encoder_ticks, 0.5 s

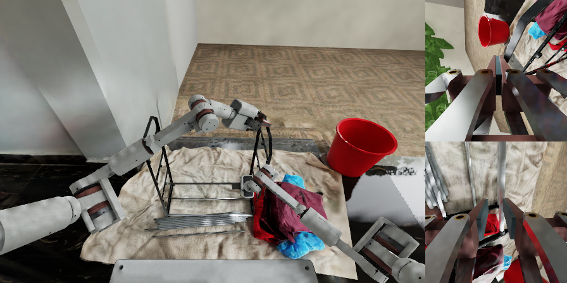R joints 133 -83 -141 -68 13 70 -44, 647 -136 190, 54 -1 -84, 84 0 54, 21. L joints -133 -101 149 -84 -26 57 82, 670 -190 560, 40 -74 -55, -25 48 -84, 0. Torso joints 84. Base. Camera 113 1 1029, 71 0 -71, 0 -100 0
3565,1104,442,1272,2195,2848,1543,21,539,898,3743,1088,1750,2696,2985,0,84,0,0,2048

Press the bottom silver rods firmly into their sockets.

3541,1118,445,1225,2201,2871,1547,22,529,894,3747,1098,1741,2713,2986,0,84,0,0,2048
